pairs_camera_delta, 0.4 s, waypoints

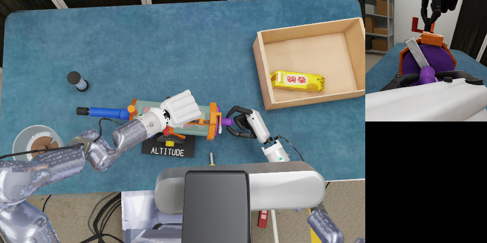R 143 4 996, -100 -4 1, 4 -100 1, 25, tips -31 83 144, -33 121 145, -39 82 103, -49 85 83, -67 89 77. L 3 -9 918, 11 39 91, 90 -42 7, 16, tips 37 83 139, 43 117 136, 48 81 97, 58 84 76, 74 85 68. Camera 1124, 0 -17 -99

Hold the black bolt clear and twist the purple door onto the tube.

R: position x=-5 y=+3 z=+0 rotation rx=-0.1 ry=-0.3 rz=-0.1 grip=-25 thumb thumb_x=+0 thumb_y=-1 thumb_z=+0 middle middle_x=+0 middle_y=+0 middle_z=+0 | L: position x=+0 y=+0 z=+0 grip=-12 thumb thumb_x=+0 thumb_y=+0 thumb_z=+0 index index_x=+0 index_y=+1 index_z=+0 little little_x=+0 little_y=+0 little_z=+0
